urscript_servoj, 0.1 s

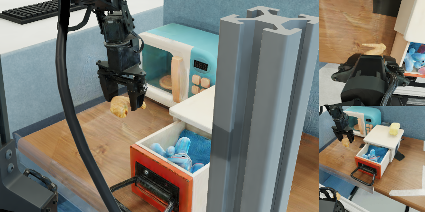R joints 30 4 22 -7 61 23, 260 135 114, 0 -1 -100, 16 -99 1, 42. Camera -95 -305 403, 62 62 -47, 71 -71 0
servoj([0.5302, 0.0696, 0.3779, -0.1214, 1.0606, 0.4054])
rq_move(44)

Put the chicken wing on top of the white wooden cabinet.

servoj([0.4322, 0.0879, 0.2693, -0.1033, 1.1451, 0.3255])
rq_move(255)
